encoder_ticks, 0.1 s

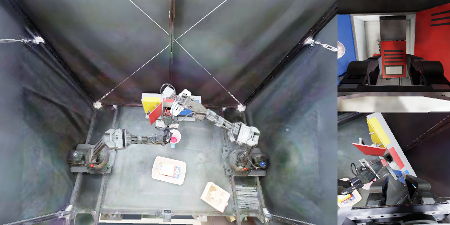R joints -25 16 -32 -19 83 4, 282 -38 332, 46 20 -87, 79 -54 29, 40. L joints 11 34 3 89 72 -125, 292 11 156, 98 -5 -18, 5 100 2, 40. Camera -177 9 1139, 44 0 -90, 2 -100 1
1759,2228,1684,1830,2989,2094,40,2173,2437,2087,3066,2869,621,40

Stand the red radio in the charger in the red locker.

1759,2228,1684,1830,2989,2094,40,2178,2431,2077,3065,2872,622,0
